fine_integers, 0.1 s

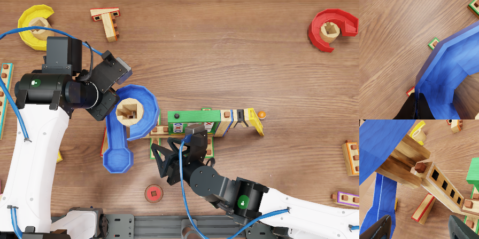R 190 67 201, 66 68 -34, 41 -69 -60, 52. L 302 189 234, 32 -31 -90, -70 -72 0, 3. Camera 26 42 910, 31 -2 -95, -1 -100 2
19015,6718,20075,-20750,-1204,-10783,5168,30223,18907,23402,26869,-10901,6311,296

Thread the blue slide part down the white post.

19022,6703,20086,-20734,-1218,-10780,5180,30176,18941,23216,26915,-10979,6304,0
